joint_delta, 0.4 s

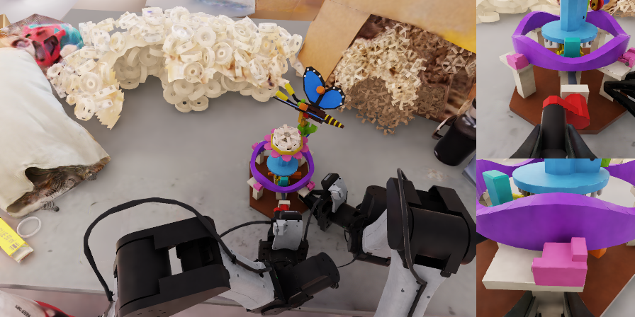R joints -6 123 38 60 -59 -21, 402 -129 34, 56 80 -22, 82 -58 -1, 17. L joints -67 113 50 18 -69 -43, 293 -59 74, 96 13 -26, 13 -99 -1, 17. Camera -66 -12 752, 62 8 -78, 13 -99 0

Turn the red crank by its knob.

R500508495467504489494 L487512561550506492493
